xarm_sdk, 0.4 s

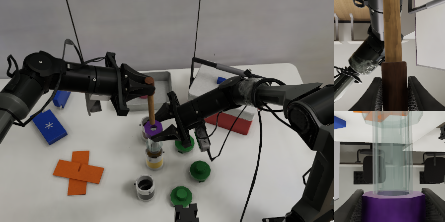R 261 15 186, -10 89 -45, -99 -12 -1, 46. L 263 28 362, 14 -90 -42, 99 16 -1, 20. Camera -211 34 919, 58 -6 -81, -10 -99 0
right.set_servo_cartesian([260.7, 14.9, 186.4, -179.3, 63.5, -82.6])
right.set_gripper_position(389)
left.set_servo_cartesian([263.1, 27.8, 361.6, -179.0, 65.3, 99.9])
left.set_gripper_position(166)

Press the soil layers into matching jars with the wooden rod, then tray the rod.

right.set_servo_cartesian([260.2, 16.9, 191.3, -179.0, 64.1, -82.0])
right.set_gripper_position(0)
left.set_servo_cartesian([258.6, 27.9, 368.2, -179.6, 65.7, 98.6])
left.set_gripper_position(0)
